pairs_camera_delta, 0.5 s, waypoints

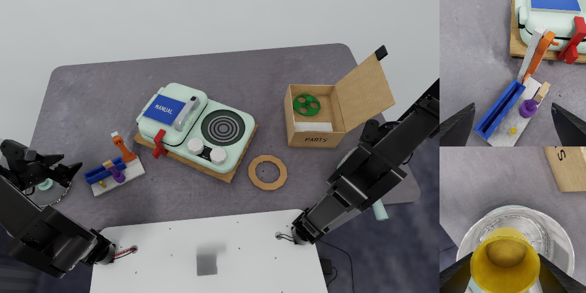R 442 34 785, -12 39 91, 49 -77 40, 57. L -427 43 741, 40 -28 87, 90 29 -32, 71. Camera 865, -1 -50 -87

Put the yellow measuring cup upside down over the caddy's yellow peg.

R: position x=-196 y=-43 z=-36 rotation rx=+21.0 ry=-19.2 rz=+9.9 grip=-14 | L: position x=+122 y=-29 z=-18 rotation rx=-16.5 ry=+28.8 rz=-10.8 grip=+1
